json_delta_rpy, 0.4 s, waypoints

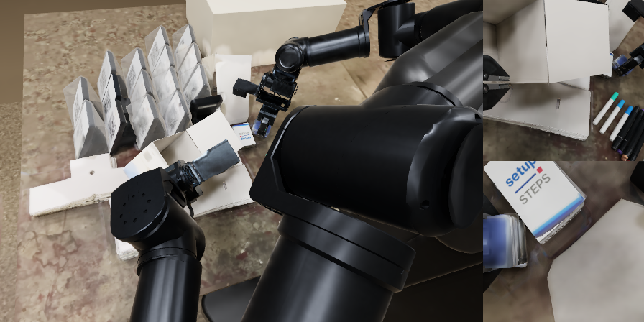R 361 -155 18, 0 1 -100, 48 -88 0, 40. L 260 215 203, 30 -46 -83, -93 6 -36, 3. Camera -13 407 820, 34 -44 -83, -64 -76 14

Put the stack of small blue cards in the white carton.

{"right": {"position": {"x": -1.6, "y": -0.7, "z": 42.8}, "rotation": {"roll": 0.1, "pitch": 0.3, "yaw": -0.1}, "grip": 0.00}, "left": {"position": {"x": -0.3, "y": 0.1, "z": -0.3}, "rotation": {"roll": -0.3, "pitch": -0.2, "yaw": 0.7}, "grip": 0.00}}
